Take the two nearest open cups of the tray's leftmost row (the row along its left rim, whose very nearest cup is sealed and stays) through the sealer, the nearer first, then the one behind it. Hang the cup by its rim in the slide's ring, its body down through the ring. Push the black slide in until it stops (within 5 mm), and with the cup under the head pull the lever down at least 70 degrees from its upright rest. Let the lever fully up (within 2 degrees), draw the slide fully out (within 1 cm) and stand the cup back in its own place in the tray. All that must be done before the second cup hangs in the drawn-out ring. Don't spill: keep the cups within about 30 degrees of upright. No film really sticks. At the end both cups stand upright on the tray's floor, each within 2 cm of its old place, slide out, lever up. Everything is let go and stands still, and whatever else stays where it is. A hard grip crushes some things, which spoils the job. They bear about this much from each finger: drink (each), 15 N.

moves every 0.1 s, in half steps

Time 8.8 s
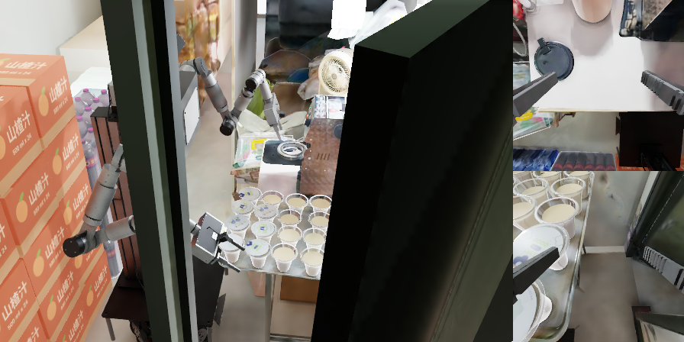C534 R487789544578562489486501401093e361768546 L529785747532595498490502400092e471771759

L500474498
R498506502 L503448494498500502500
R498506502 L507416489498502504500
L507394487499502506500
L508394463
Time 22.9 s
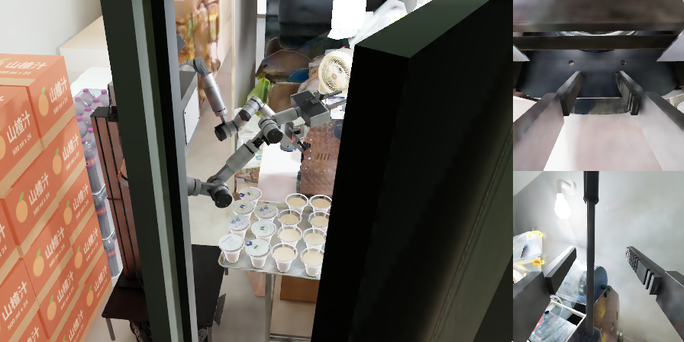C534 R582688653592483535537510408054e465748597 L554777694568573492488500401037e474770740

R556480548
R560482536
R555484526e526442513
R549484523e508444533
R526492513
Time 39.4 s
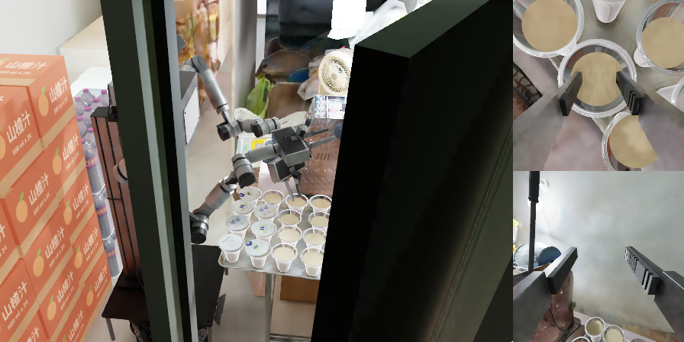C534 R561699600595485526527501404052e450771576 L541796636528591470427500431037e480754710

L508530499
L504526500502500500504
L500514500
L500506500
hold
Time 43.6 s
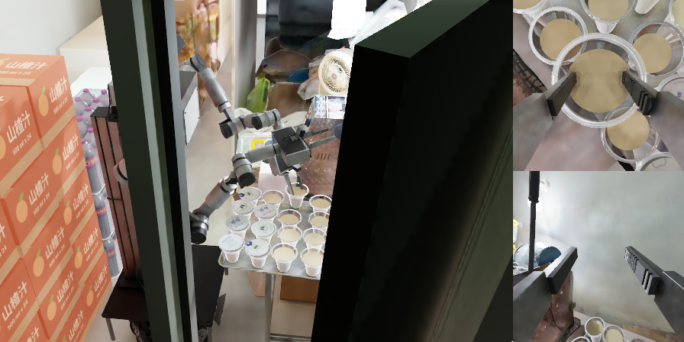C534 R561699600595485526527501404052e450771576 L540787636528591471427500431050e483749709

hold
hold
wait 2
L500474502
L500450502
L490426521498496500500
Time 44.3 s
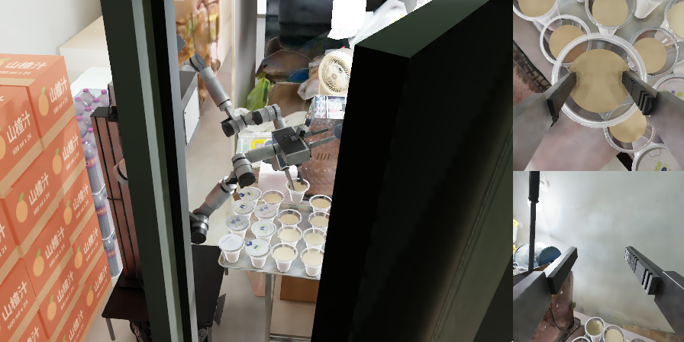C534 R561699600595485526527501404052e450771576 L540780638528591471428500431050e485746708

L477412543498492500500
L472408555500490500500
L470406560500488500500
L474412569500484500500e521476508
L477422579500480498500e521476512
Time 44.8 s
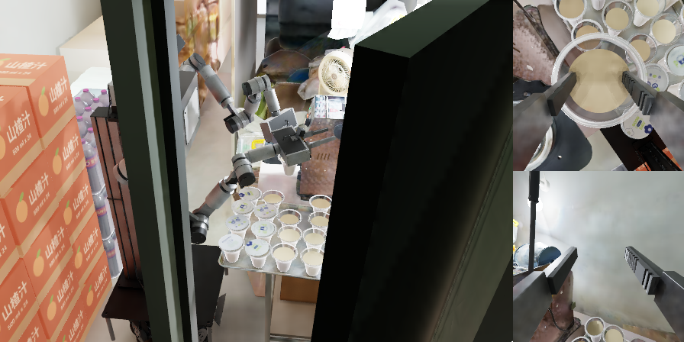C534 R561699600595485526527501404052e450771576 L533756653532591474437500423050e489742709

L491446598500476498500
L502468608500470500500
L511488616500468500500
L517498617500468500500
L519508615500466502500
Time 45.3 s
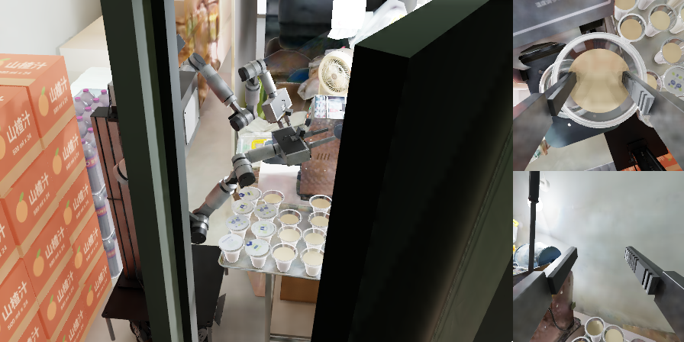C534 R561699600595485526527501404052e450771576 L535749683538591484461500408050e492743717

L518512611500466500500
L516544573500472500500
L516574534500478500500
L511584513500484500500e472556541
L511584505502488502500e472552537
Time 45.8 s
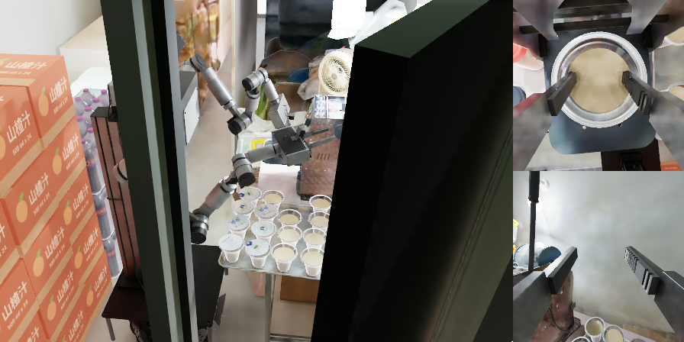C534 R561699600595485526527501404052e450771576 L539764696541591492482500402050e489754727

L506568501502490502500
L500552500500488500500
L498532500500492500500
L500518500
L500508500500500500485
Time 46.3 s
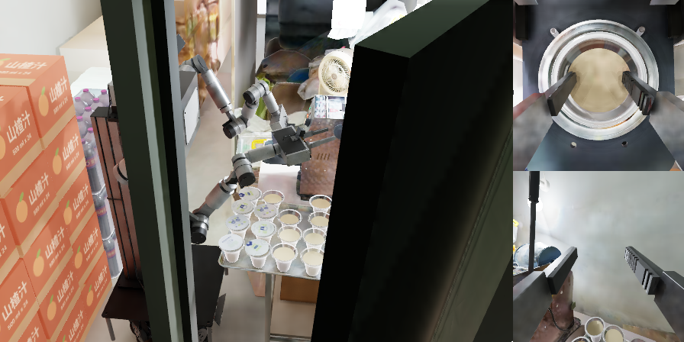C534 R561699600595485526527501404052e450771576 L539774696541591495488500401047e484760730

L500502502500500500485
L500500502500500500492
hold
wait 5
L494478501
L488458501
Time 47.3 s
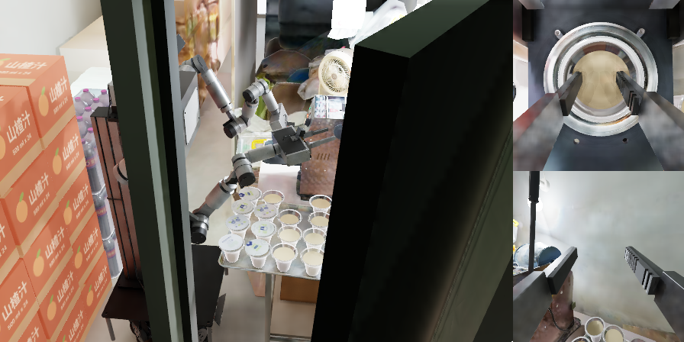C534 R561699600595485526527501404052e450771576 L539773696541591496488501401037e484760730

L450468504501500510500
L414486508502500518500
R508496521 L408506508502500518500
R515492545502498500500 L410520508502500516500
R524484574504494502500 L434534505501500510500
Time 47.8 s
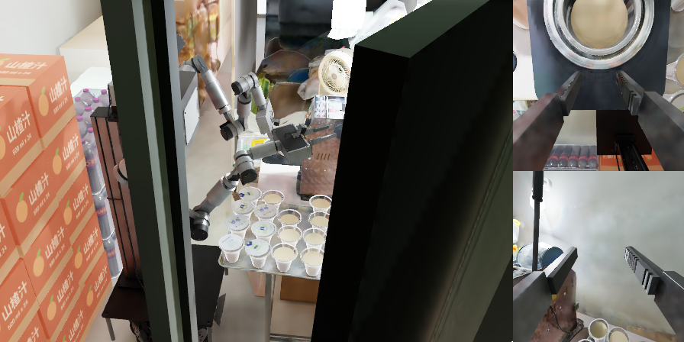C534 R563698605595485527527501404052e450770579 L520770698530595497488501401037e482759722

R533478593506494501500 L460544504
R534474603506494499500 L478538504
R532474605506494499500 L486526502
R532474605506492499500 L520512498499500492500
R534476605506492499500 L552504494498500484500
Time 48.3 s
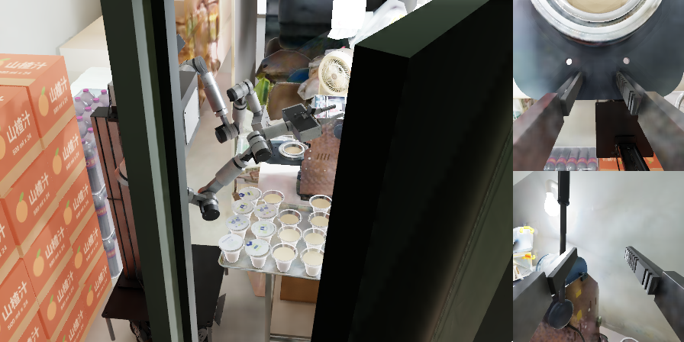C534 R573692633593484532534507406052e456759595 L518777698533594496488500401037e476766726

R535476601506494499500 L570502494497500476500
R537474598506494499500 L578500493497500474500
R546476583504496500500 L582500493499500474500e510504551
R554478566502496500500 L582502493499500474500
R558480548e546442497 L580502495497500474500
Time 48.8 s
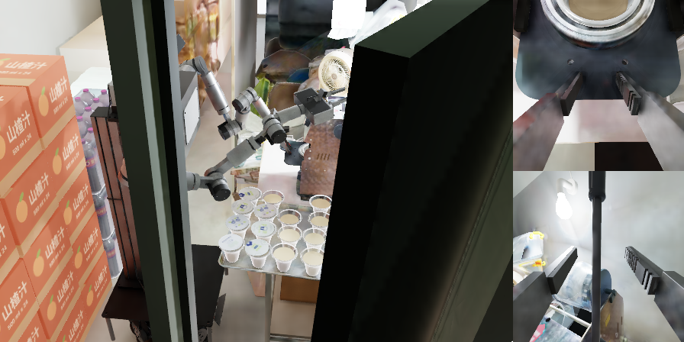C534 R584687655592483536538511408052e462746604 L537777696553585494489500401037e479767737

R560480534 L580502493497500474500
R557484524 L570502494499500476500
R551486520 L562502495500500480500
R525490511 L534502496499500490500
R505496506 L506502501e494506497
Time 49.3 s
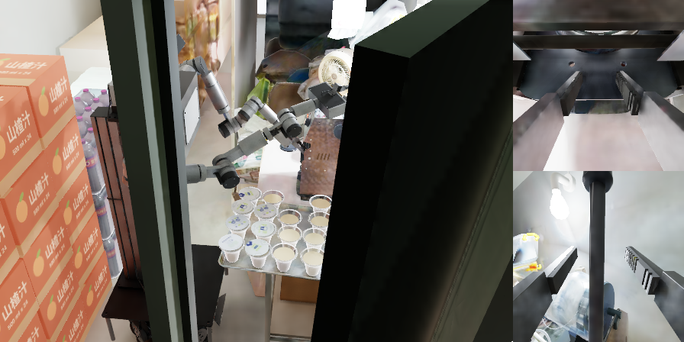C534 R597685661592483536538510408052e470732604 L554777694568573492489500401037e478768744

Le493504493
hold
hold
hold
R498498502500500500460 L506502499
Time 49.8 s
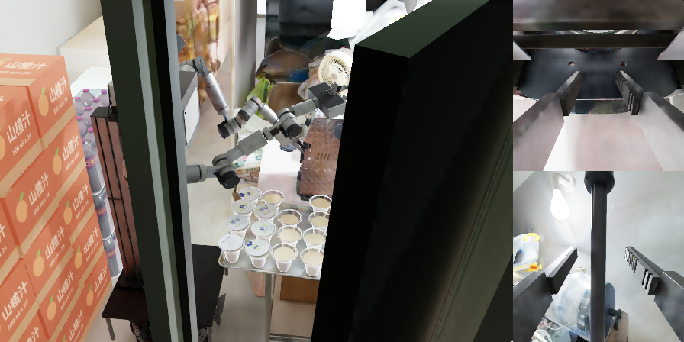C534 R597684661592483536538511408047e470732604 L554777694568573492488500401037e477768744

R496498502502500500460 L510502499
R498500502502500500470 L506502499
R500500502500500500483
R500498500500500500494
hold
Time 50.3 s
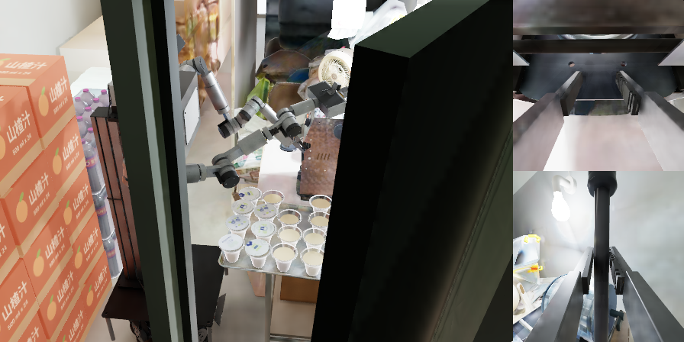C534 R597684661592482536538511408016e469734605 L555777694568573492488500401037e478768744

R476496503495500491500
R452492505490500483500
R428494508485500475506
R411498512483500472500
R405510511483502470500
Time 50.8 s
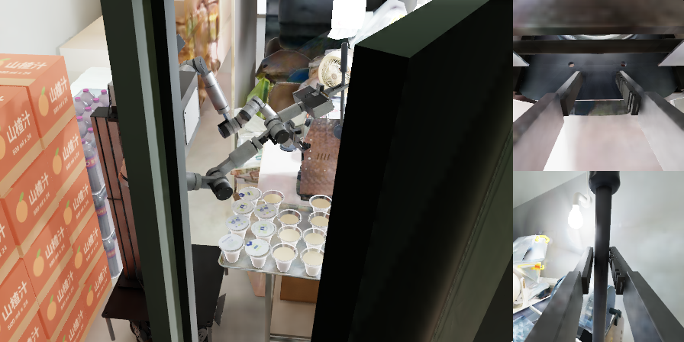C534 R580682663587468538538493408016e462747602 L555777694568573492488500401037e478768744

R405520511482502468500
R409534510482504468500
R415544510483508470500
R419554509483510470500
R422560509482510468500
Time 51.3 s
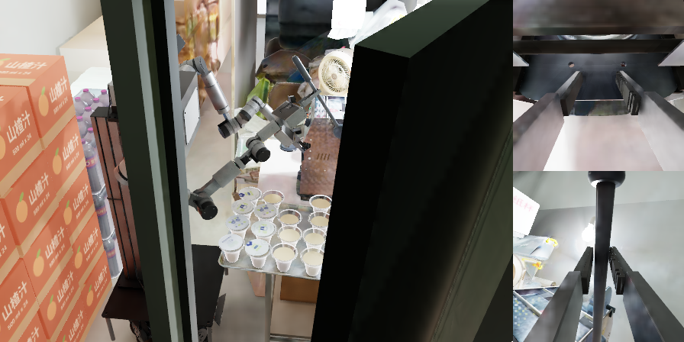C534 R556691665577449539526469409017e448765596 L555777694568573492488500401037e478768744

R431570510484510468500
R439576509486512469500 Le493504491
R456568505489510475500 Le493504491
R470558503492508481500
R486532502495504491500
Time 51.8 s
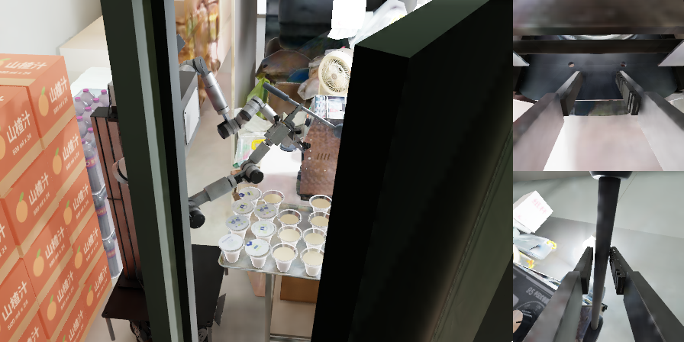C534 R543705667566435538510457410017e437772594 L555777694568573492488500401037e477769743

R498512500
R502504500
R504504500
R502502500
R502502502
R502504502
R502504500
R516478498503498510500
R530456499506494519500
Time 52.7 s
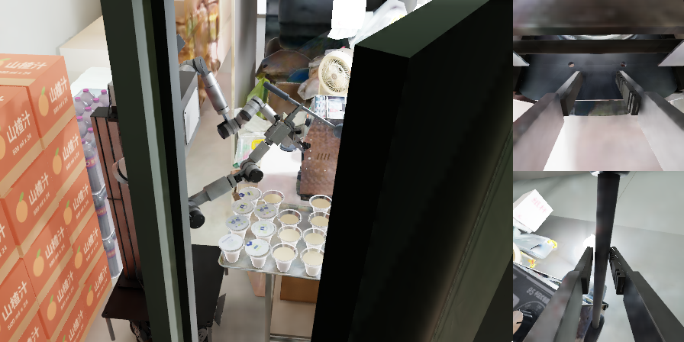C534 R544705667567437538511458410017e437772594 L555777694568573492488500401037e477769743

R550438496509490527500
R566424493512488533500
R576430494514490537500
R581434491516490534500
R590446492518492534500
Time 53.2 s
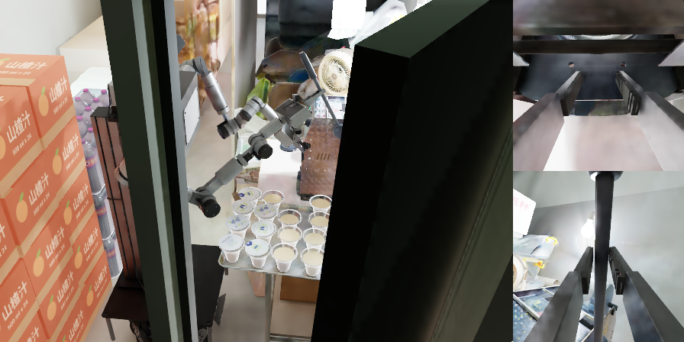C534 R565688664581457539533478408016e453760597 L555777694568573492488500401037e477769743

R596456491518494534500
R598468491518494532500
R602478491518496532500
R583490491515498528500
R566494493515500523500
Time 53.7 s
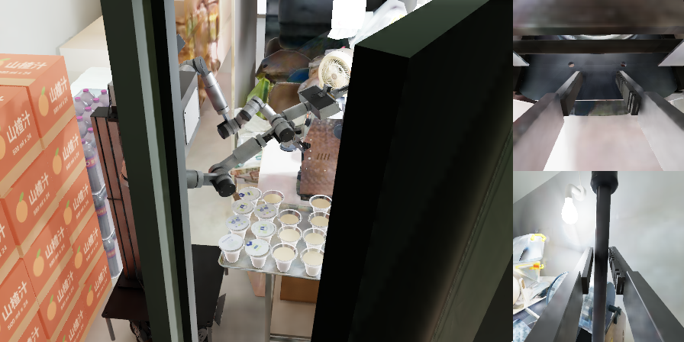C534 R590684661590477537539504408016e466741603 L555777694568573492488500401037e477769743

R534496498507500511536
R506494501500500500536
R498498502500500498526
R500500500500500500513
hold
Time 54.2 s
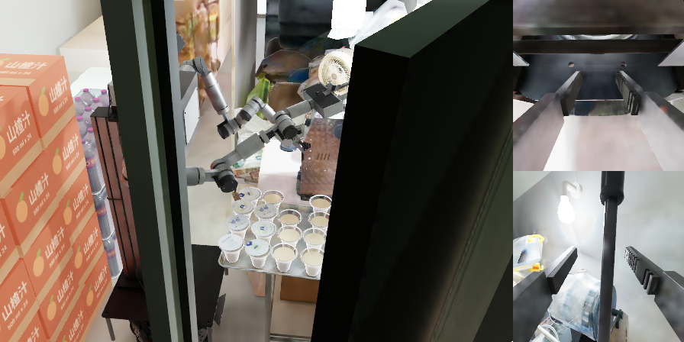C534 R592683662590478537539506408052e467738604 L555777694568573492488500401037e477768742

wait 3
R480506486502500502500
R459514474503500506500
R443528454503502508500 L472502501501500510500
R430532435503504508500 L446502506502500518500
R440532414499504506511 L426502506503500524500
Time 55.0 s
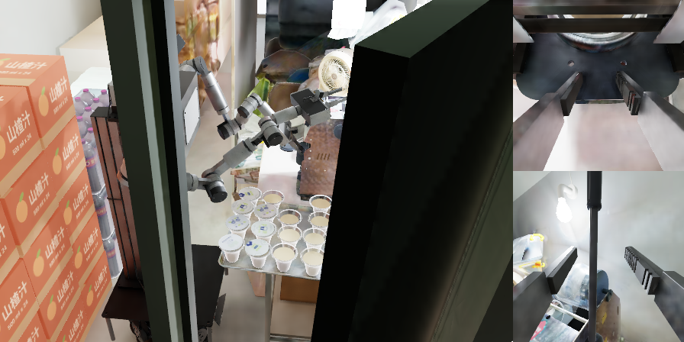C534 R581686652592481535537510408052e459748605 L550777694563577493488500401037e477768740

R453530403496506502511e479562452 L416502507503500528500
R462528396494508501513e485556441 L413502510503500530500
R464528395492506501509 L412502508503500530500
R466528393494506501513 L412502508503502530500
R466528395494508501509 L410502508503502530500
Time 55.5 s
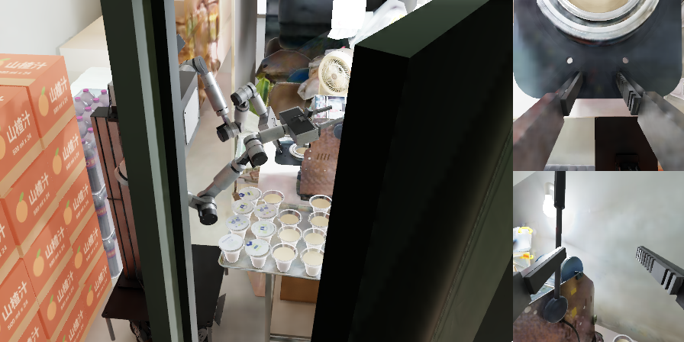C534 R568693622594483530531505405078e454763590 L524777697538592496489500401037e477766729

R466526395494508501512 L426502506502500522500
R466524397494506501508 L444502506502500516500
R473520419494504501508 L458500505501502508500
R479516438496504500505 L466498502
R490510467 L486482502
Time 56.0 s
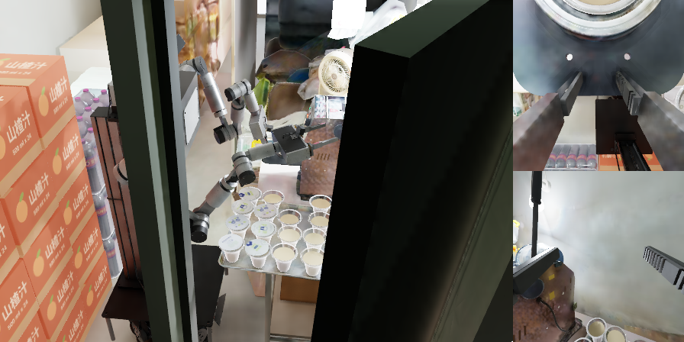C534 R561698601595485526527501404092e450770577 L512777699529596497488501401037e476765723

R499504492 L502466500
L542454493498500496500
L572450492497500492500
L595466489498498484500
L611484486498498478500
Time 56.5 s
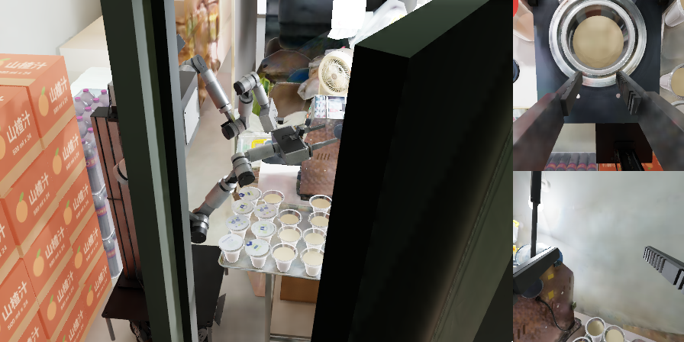C534 R561698601595484526527500404092e450771576 L525768697535594496488500401037e483758722

L592500492498500486500
L566508495499500492500
L534510496
L508510501
L500506500
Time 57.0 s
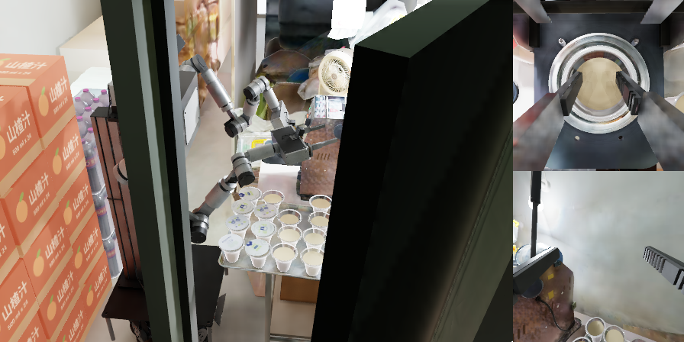C534 R561698601595484526527500404092e450771576 L540770696541591496489500401037e486758728

hold
hold
hold
L498518500
L494536499
L494530501500500500505
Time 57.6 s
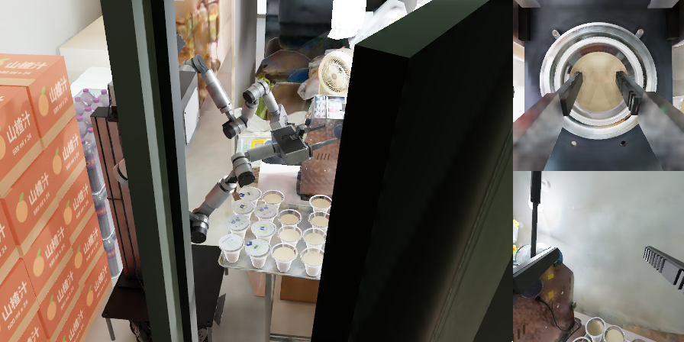C534 R561698601595484526527500404092e450771576 L539774696541591496488500401038e483760729

L498516500500500500505
L500506500
hold
hold
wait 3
L500500500500500500512
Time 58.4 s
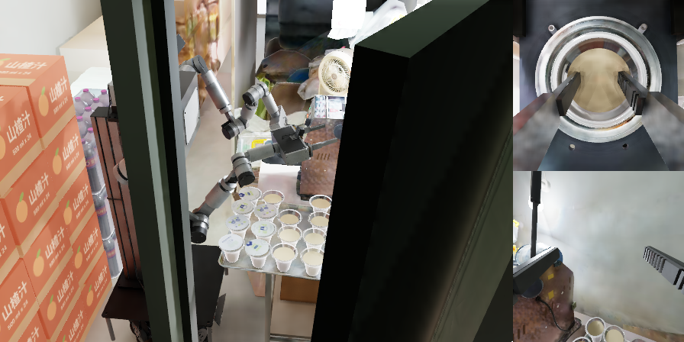C534 R561698601595484526527500404092e450771576 L539775696541591496488500401044e483761730

L500500500500500500512
L500500500500500500505
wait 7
L500492500
L500484500
L500476500
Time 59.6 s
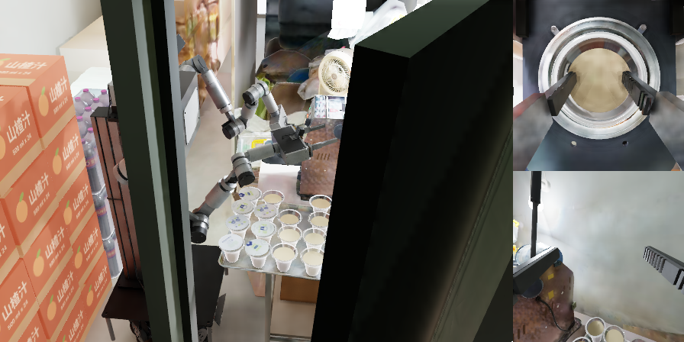C534 R561698601595484526527500404092e450771576 L539774696541591496488501401050e483760729

L500470500
L498462500
L496456500
L494454499
L494456499
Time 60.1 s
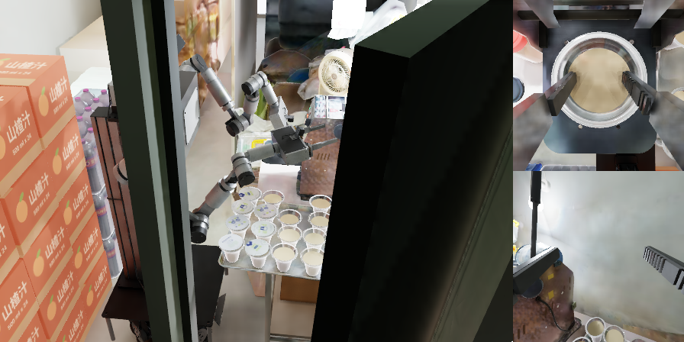C534 R561698601595484526527500404092e450771576 L538765696541591496489501401050e487755725

L496474500
L500492500
hold
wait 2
L498476500500508500500
L496452500500516500500
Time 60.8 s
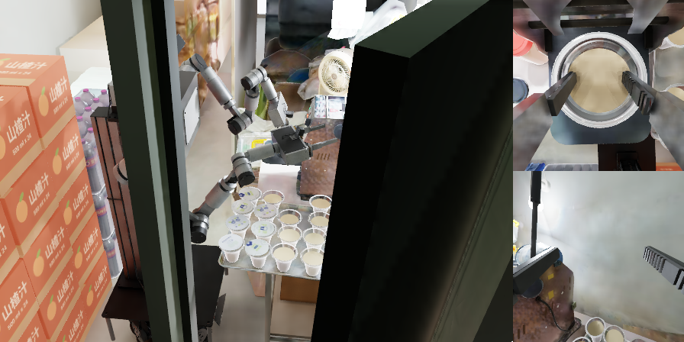C534 R561698601595484526527500404092e450771576 L537758696541591494485501401050e490750723

L493442473500528500500
L488442445500536500500
L486464413500536500500
L486488391498532500500
L483500385498532500500
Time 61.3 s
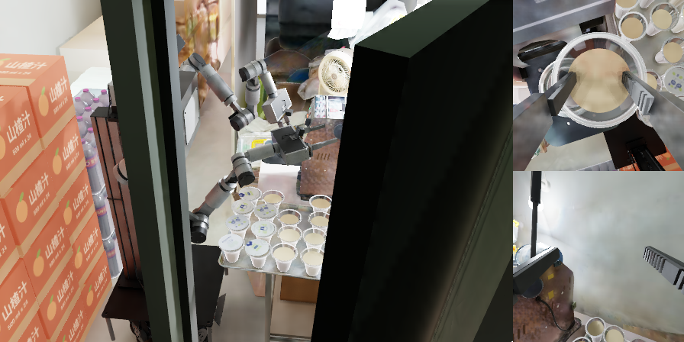C534 R561698601595484526527500404092e450771576 L534749680537591483459500409050e492742715

L483502387500534498500
L492522390500532500500e496492482
L500538395500528500500e497498490
L513562414500522500500
L522580427500516500500
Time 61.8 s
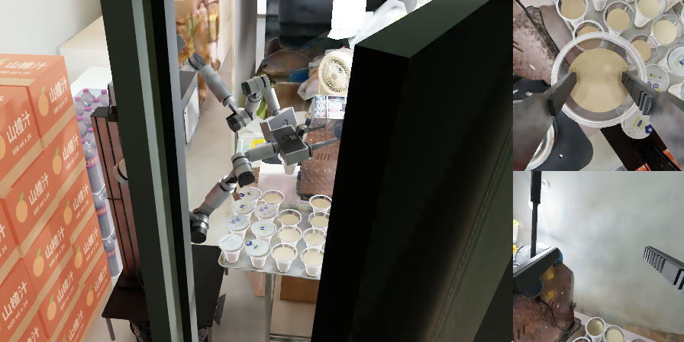C534 R561698601595484526527500404092e450771576 L534760650531591473434500425050e490741710

L525592437500512500500
L528594445500512500500
L527594453500510500500
L524592459500508500500
L513588474
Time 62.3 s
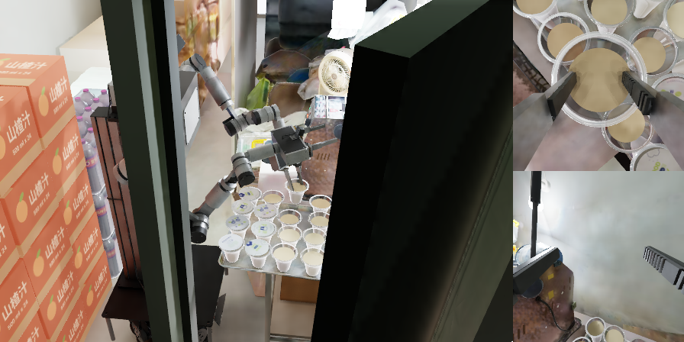C534 R561698601595484526527500404092e450771576 L541785637528591470428500431050e487747712

L505584489
L502572496
L500560500
L498538500
L500516500
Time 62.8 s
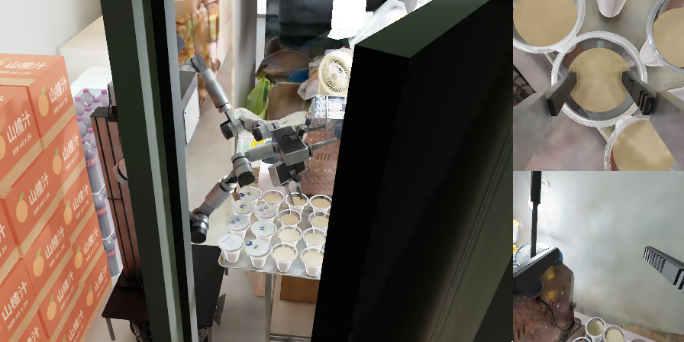C534 R561698601595484526527500404092e450771576 L541800637528591471428500431050e483753714

L502506500500502500485
L500502500500502500485
L500500500500500500492
hold
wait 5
L500476500
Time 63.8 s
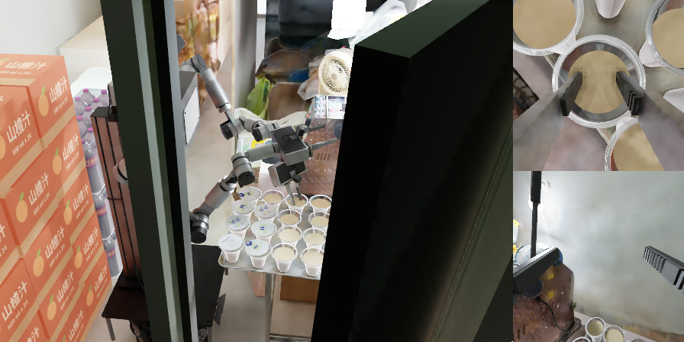C534 R561698601595484526527500404092e450771576 L541800636528591470427500431037e483753714

L500450500
L491422505500500500510
L477406513498500500510
L452414523498500498534
L431430534500500500530
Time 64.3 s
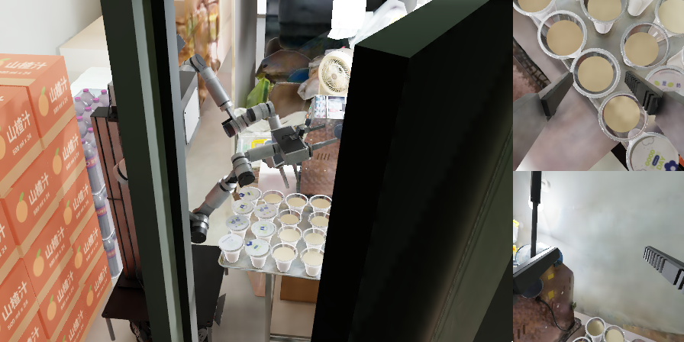C534 R561698601595484526527500404092e450771576 L534778640529591470427500432063e486749713

L439452531502500500535
L454464523500500500522
L477484513500500500509
L494496503
hold
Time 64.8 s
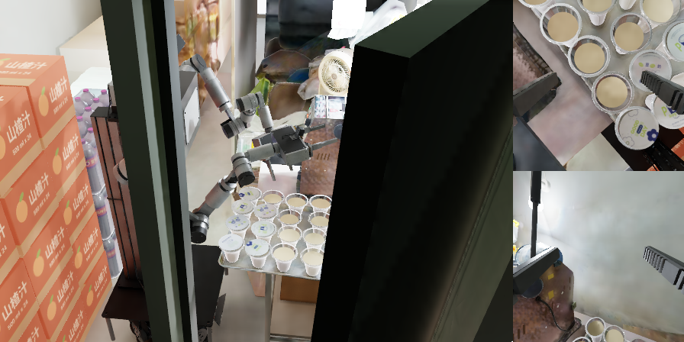C534 R561698601595484526527500404092e450771576 L526772644529591470427500432092e485751712

hold
hold
hold
hold
hold
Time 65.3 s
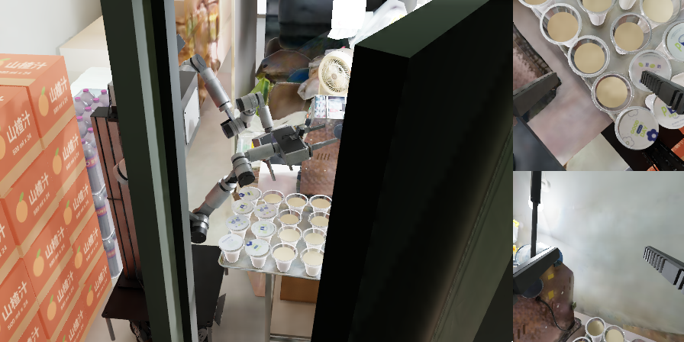C534 R561698601595484526527500404092e450771576 L526772644529591470427500432092e485751712

hold
hold
hold
hold
hold
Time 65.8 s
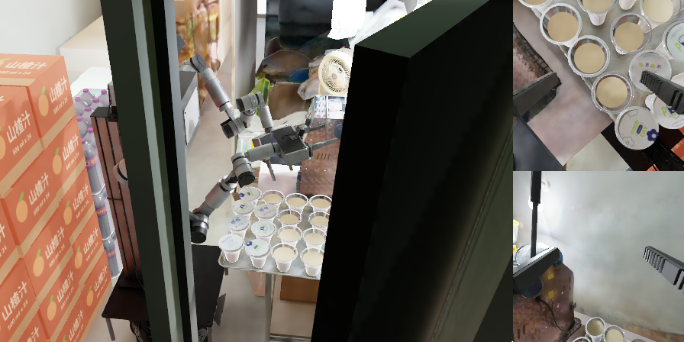C534 R561698601595484526527500404092e450771576 L526772644529591470427500432092e485751712

done
